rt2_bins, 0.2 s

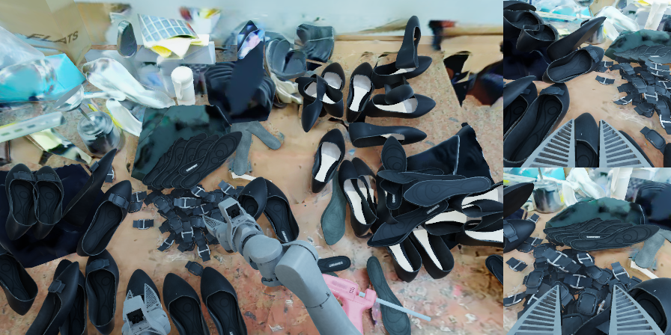R 526 34 118, 63 38 -68, 51 -86 0, 68. L 306 227 130, 71 30 -64, 39 -92 -1, 30. Camera 24 -43 1277, 49 -1 -87, -2 -100 1

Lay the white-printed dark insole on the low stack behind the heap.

0 116 89 137 121 133 156 107 128 128 128 128 128 128 190
